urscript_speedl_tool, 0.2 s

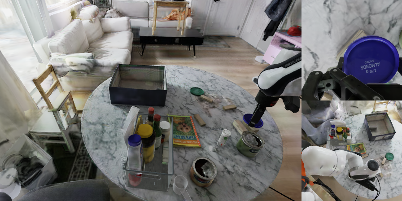R 506 526 526, 1 100 -2, -63 0 -78, 86. Camera 597, 3 63 78, 100 -5 0

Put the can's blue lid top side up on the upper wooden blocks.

speedl(in_tool([0.001, 0.001, 0.034, 0.00, 0.00, 0.00]), a=5)
rq_move(43)
